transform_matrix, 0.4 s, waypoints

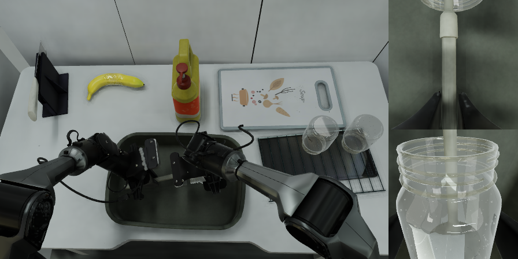R 301 -1 57, 21 -12 -97, 96 22 18, 77. L 267 158 42, -1 -43 -90, -97 -22 12, 15. Camera -5 0 869, 46 6 -89, 3 -100 -5
right matrix: -0.192 0.959 0.209 0.301 0.968 0.221 -0.123 -0.001 -0.164 0.178 -0.970 0.057; gripper: 0.077
left matrix: 0.244 -0.970 -0.011 0.267 -0.876 -0.215 -0.432 0.158 0.417 0.115 -0.902 0.042; gripper: 0.015

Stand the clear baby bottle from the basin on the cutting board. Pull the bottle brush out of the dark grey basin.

right matrix: -0.192 0.959 0.210 0.302 0.970 0.219 -0.111 0.001 -0.152 0.183 -0.971 0.067; gripper: 0.055
left matrix: 0.235 -0.972 -0.009 0.268 -0.874 -0.208 -0.440 0.157 0.425 0.111 -0.898 0.048; gripper: 0.000
